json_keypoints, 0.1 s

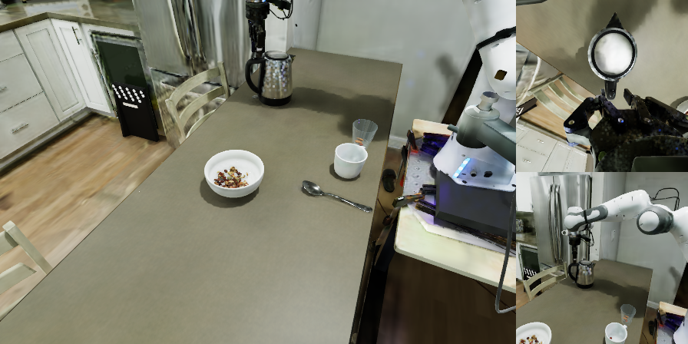R 732 -101 203, 0 -1 -100, -64 77 -1, 48. Camera 264 915 620, 31 -68 -67, -91 -41 0
{"arm": {"points": [731.3, -100.0, 322.6, 753.4, -126.8, 202.8, 709.9, -74.8, 202.3]}}

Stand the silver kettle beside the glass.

{"arm": {"points": [734.4, -101.6, 292.7, 755.6, -128.5, 172.7, 713.2, -74.9, 172.6]}}
